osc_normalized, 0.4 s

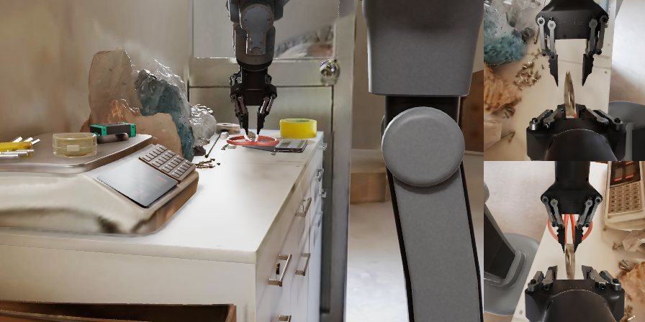R 344 -48 111, -13 49 -86, 97 25 0, 44. L 335 -5 96, 11 -49 -86, -97 -22 0, 19. Camera 94 1233 276, 20 -96 -19, -98 -21 0

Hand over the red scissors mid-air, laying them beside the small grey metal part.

[-0.007, 0.042, -0.064, 0.000, 0.000, 0.000, 0.17, 0.000, 0.000, 0.000, 0.000, 0.000, 0.000, 1.00]
